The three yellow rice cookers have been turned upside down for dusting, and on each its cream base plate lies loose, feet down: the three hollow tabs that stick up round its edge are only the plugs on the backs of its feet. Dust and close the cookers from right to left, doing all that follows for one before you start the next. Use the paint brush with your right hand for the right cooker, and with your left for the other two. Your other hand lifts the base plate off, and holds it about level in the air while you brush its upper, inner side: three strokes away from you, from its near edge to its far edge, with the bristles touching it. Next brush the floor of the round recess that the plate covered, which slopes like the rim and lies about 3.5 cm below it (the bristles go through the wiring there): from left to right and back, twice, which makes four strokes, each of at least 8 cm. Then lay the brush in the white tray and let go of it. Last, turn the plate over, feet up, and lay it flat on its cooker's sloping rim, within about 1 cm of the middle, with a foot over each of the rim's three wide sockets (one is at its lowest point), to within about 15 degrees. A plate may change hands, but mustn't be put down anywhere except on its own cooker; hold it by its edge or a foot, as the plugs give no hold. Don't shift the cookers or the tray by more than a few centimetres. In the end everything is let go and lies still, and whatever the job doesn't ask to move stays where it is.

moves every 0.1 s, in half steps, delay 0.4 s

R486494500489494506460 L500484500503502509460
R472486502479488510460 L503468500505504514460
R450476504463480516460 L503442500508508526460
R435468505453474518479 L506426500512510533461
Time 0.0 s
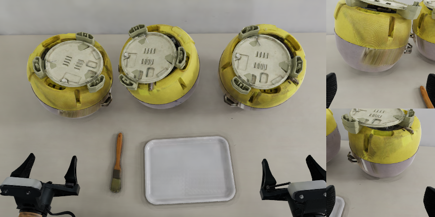C564 R566668299494524597600499507100 L425669302506525597600506493100

R416470506442472518492 L506416503514510540474
R405476509435472516500 L506414503515510544490
R395490510433478512500 L507418507515510547500
R391500511432482508500 L507422510514510545500
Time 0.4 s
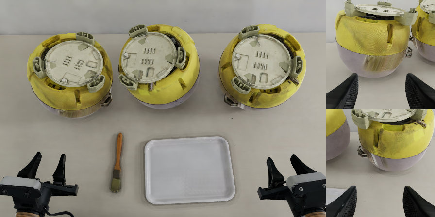C564 R561666300485537592599505514049 L426663302506522597599514491044

R391518514436488498500 L510430519514510543500
R388530517439488492500 L512434524516510540500
R378544515444494491500 L512442533516510540500
R377554517448498489500 L515446538518508538500
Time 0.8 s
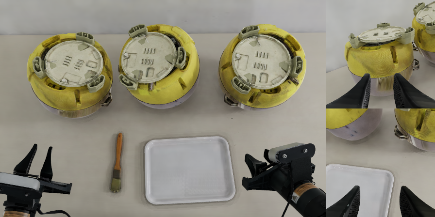C564 R544662301467565568594522525045 L426650303507516599591539487026

R370560521456502490500 L518450541519508540500
R367564524461504488500 L519452543519510540500
R360558528468508490500 L521450541521508541500
R355558529473510490500 L522448540522508540500
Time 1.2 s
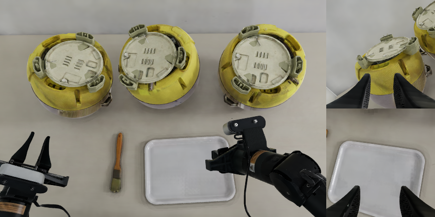C564 R528666303466584543594526523045 L427642306509512599581557486026

R354556528477510491500 L522444537522508540500
R354558525480512491500 L519442534522506540500
R358560518483512491500 L518442533522506540500
R363562511486512491500 L519442531524504538500
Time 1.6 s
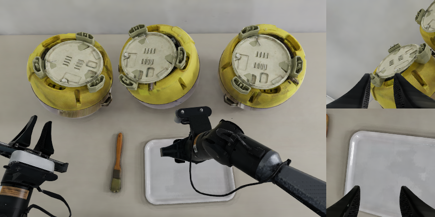C564 R503679309475595520596523515045 L429635313512505599563577489026

R384558504490510493500 L518446527521504536500
R404554499493508493500 L515450524519502531500
R428544498494508494500 L511458520517500526500
R443536496497506494500 L510466516515500519500
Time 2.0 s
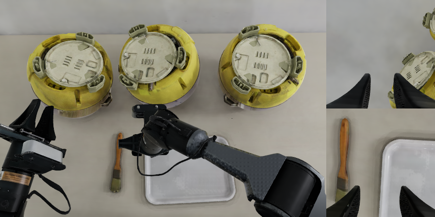C564 R477690313480597511598519506045 L432627319516497599543590496026

R470520498499504496500 L506476509510500510500
R489508500 L504482504506500503500
L504488504
L503492503
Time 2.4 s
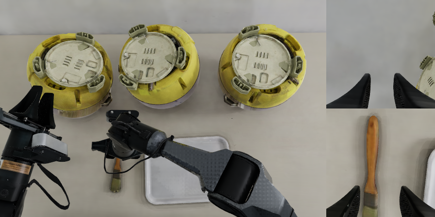C564 R461699313483598507599517501045 L434620323518491598525597504026

L503492503
L503492503
L503494503
L501496501
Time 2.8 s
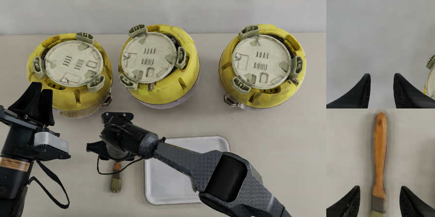C564 R458702313484598507599516499045 L435619323518489598521597507026

hold
hold
hold
hold
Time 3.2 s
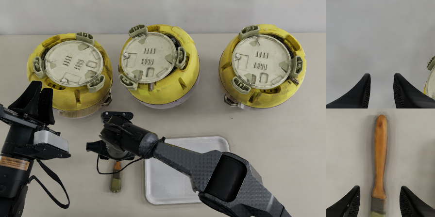C564 R458701313484598507599516499045 L435618324519489598522597506026

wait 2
R494518500
R492536500
R490550498499502499500
R486554500
R487548501
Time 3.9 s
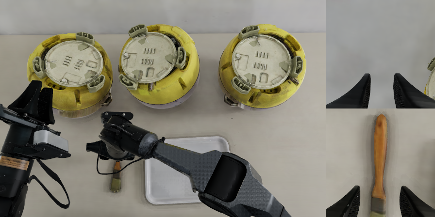C564 R458702313485599507599515500045 L435618324519489598523597507026

R489540503
R491524503
R496512501
R499504501
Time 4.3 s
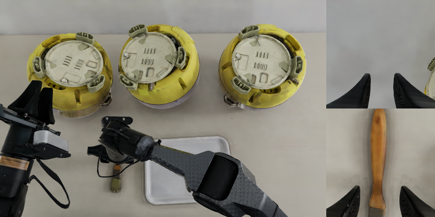C564 R457709313487599506599513499045 L435618324519489598523597507026

R499504501
R499504501
R499504501
hold
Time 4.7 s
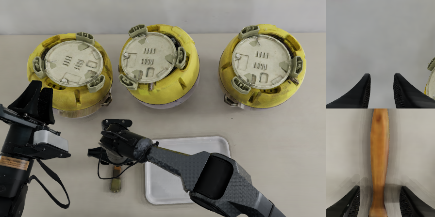C564 R456713313487599506599514498045 L435618324519489598523597507026

hold
hold
hold
hold
hold
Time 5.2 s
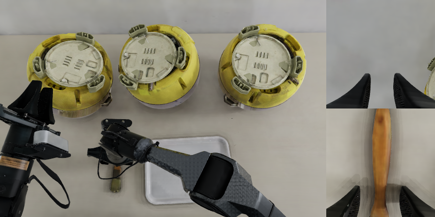C564 R456713313485599507599515499045 L435618324519489598523597507026

R500508500500500500460
R500512500500500500460
R500510500500500500471
R501508499499500499486
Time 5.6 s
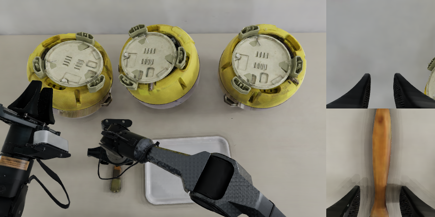C564 R456713313485599507599515499045 L435618324519489598523597507026

R504484499499500499486
R509460497499502499486
R514432497
R518404499
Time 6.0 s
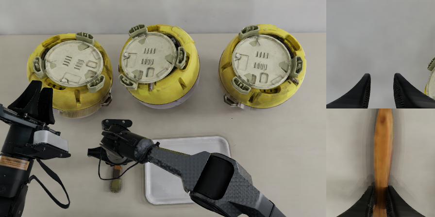C564 R456713313485599508599516499015 L435618324519489598523597507026

R513366516511494509490 L506506506499502501500
R505338531525488517490 L510512513499504504500
R508322551541480525490 L520520520497506508500
R518318564552476528490 L527526524494508511500
R529326575559476526490 L538534527493512515500
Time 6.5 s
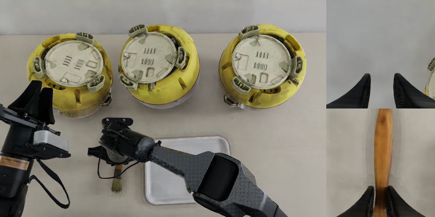C564 R458707312487599507599514499015 L435618324519489598523597507026

R534330581563478528490 L543536527493516515500
R544336588565484526490 L556536526493520513500
R550338591566488525490 L568538526493524513500
R560344598565496523490 L585538524491528511500
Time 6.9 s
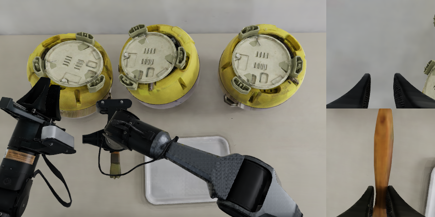C564 R459681319473593524596525513015 L438621327523492597519598504026

R567348603562502523490 L596538521491532511500
R572354606560506525490 L616538516491536511500
R576356604559510526490 L629538514493540510500
R572358591556508526490 L644536516496542513500
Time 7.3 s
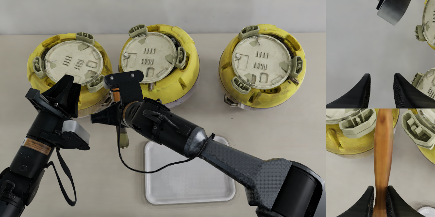C564 R465657332457575550590531531015 L448628332534499594513599496026

R568360579553506526490 L653532516498540513500
R552364550552498525490 L657528523504538513500
R536368529549492522490 L655528530508534511500
R514372497548484518490 L649530542514530511500
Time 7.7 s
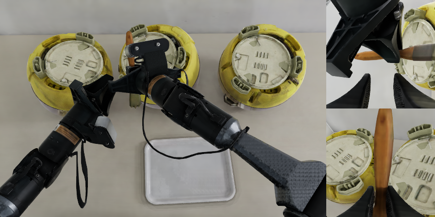C564 R476638350451550571587530539015 L468636336553508584505599487026

R502376476546478513490 L646532547518526510500
R491384453545474512490 L638540553523522509500
R484390440542470509490 L632546555524518507500
R482406436538472505490 L610546550524514507500
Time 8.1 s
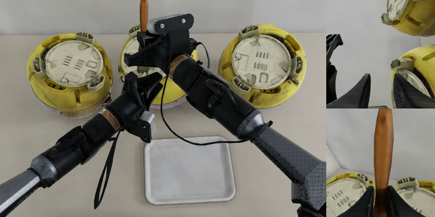C564 R482621359445524580583530548015 L495642341570512571494599488026

R485418436531474503490 L590544544521510507500
R489434443525478503490 L566536533518508504500
R492444449520482503490 L552530528516506502500
R498456466514490503490 L529514516510502502500
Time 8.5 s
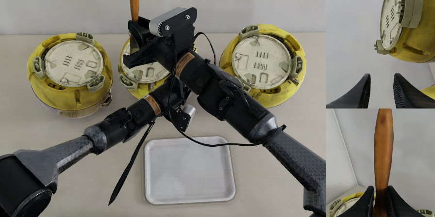C564 R479607352432504573572521566015 L519650351578509562488599501026

R504464482508496503490 L514500506
R510470490504500504490 L503492500
R510472493504502504490 L500490500
R511470494506502506490 L497494500
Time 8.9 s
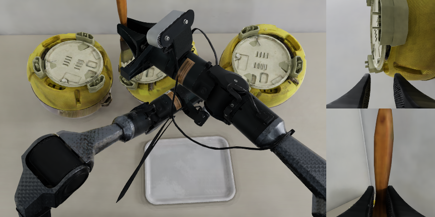C564 R476600344423495563562512577015 L531659357581507559485598510026

R511470494506502506490 L499494499
R509474494 L499494499
R506482497 L497494500
R503490500 L499494499
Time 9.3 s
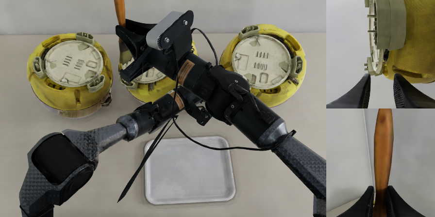C564 R475599343422495562561511578015 L532659357581506559484598512026

R501494501 L499494499
R501494501
R501496501
hold
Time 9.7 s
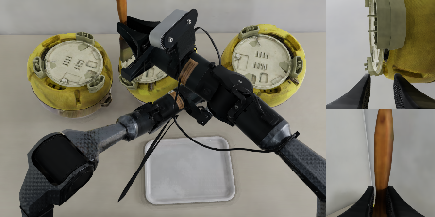C564 R476597343422493562561511578015 L532659357581506559484598512026

hold
hold
hold
hold
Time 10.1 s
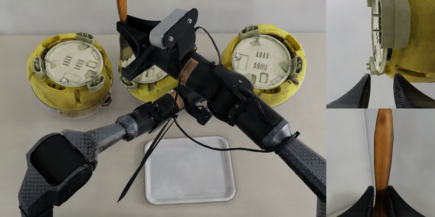C564 R476596343422492562562511578015 L532658357581505559485598512026

L514504511
L527504524500502500500
L534506529
L534512526
L521514516
L513512507
L508510500
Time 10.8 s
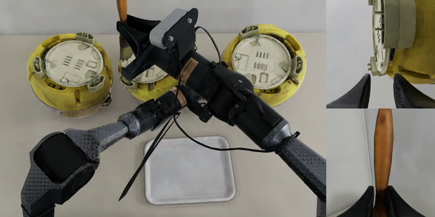C564 R476596343422492562562511578015 L534657359580505559485598513026

L507508499
L507506499
L506508500
L506506500
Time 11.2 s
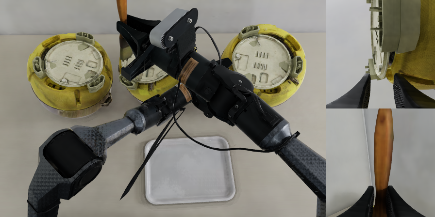C564 R476596343422492562562511578015 L537658362580505559485598512026

L503504500
hold
hold
hold
L511498509
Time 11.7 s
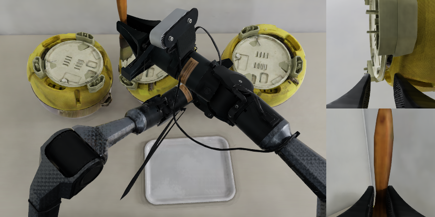C564 R476596343422492562562511578015 L537659362581505559485598512026

L525496517
L532496522
L534498523500500500500
L529498519
L524500516
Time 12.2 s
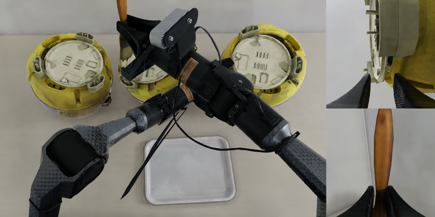C564 R476596343422492562562511578015 L538658363581505559485598512026

L514500509
L506500503
hold
hold
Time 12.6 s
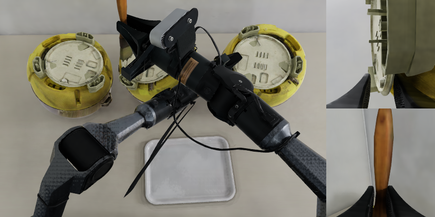C564 R476596343422492562562511578015 L544658366581505558485598513026

hold
L500500500500500500474
L500498500501500499474
L500498500501500499489
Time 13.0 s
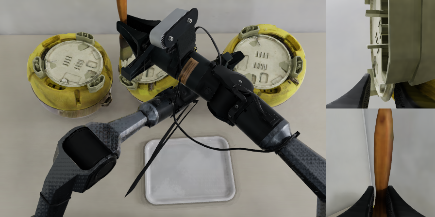C564 R476596343422492562562511578015 L545658367581505558485598512026

L497512500
L496520501498500507500
L496518501498500507500
L496518501
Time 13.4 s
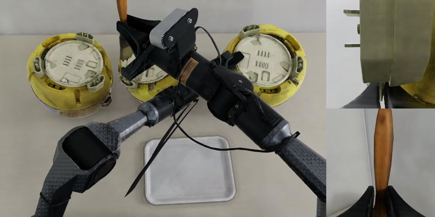C564 R476596343422492562562511578015 L546656367581502558488598513004

L496518501
L497496497503500500497
L497474491506502494497
R499500499 L499442484511504486497
L499410479517506478497
R500494483503494500490 L469378460512504475497
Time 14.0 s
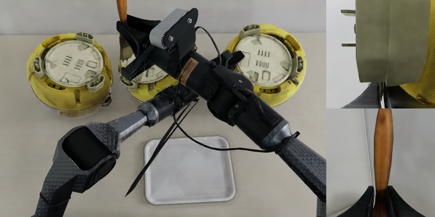C564 R476596343422492562562511578015 L546655367581502558488598513004

R499488467504490501490 L440348441503504472497
R499478448506484503490 L399342436496498470497
R499474436507482504490 L371354442490494470497
R499470436510482504490 L345392464490486476497
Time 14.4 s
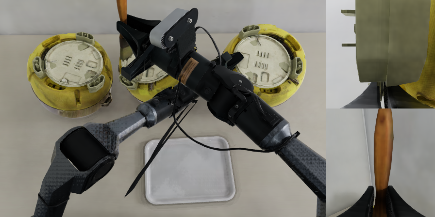C564 R476596343422492562562511578015 L545655366582502558487598515004

R501466438511482506490 L333424481493482479497
R501470446513484504490 L332448491497480483497
R499476450514486503490 L333458489502478484497
R492500460511486497490 L338462479506478483497
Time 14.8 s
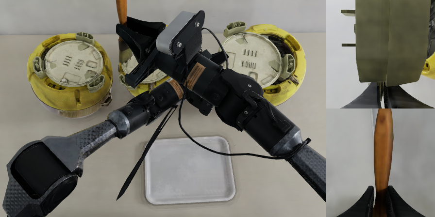C564 R477590336419487557556509582015 L528640356580500560492599510004

R485520467509486494490 L342464470507478482497
R473560478502484487490 L355470451507478482497
R465594484499484479490 L366476437507480482497
R463612491495484474490 L395476435507484482497
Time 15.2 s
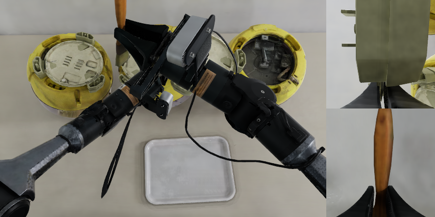C564 R478583327416479549550505587015 L499640354571505571490599502004

R462622495492484472490 L419476440507488482497
R467616498490486476490 L446472450509492480497
R473604498489488480490 L462468458510494482497
R482572498490492487490 L482460476512498483497
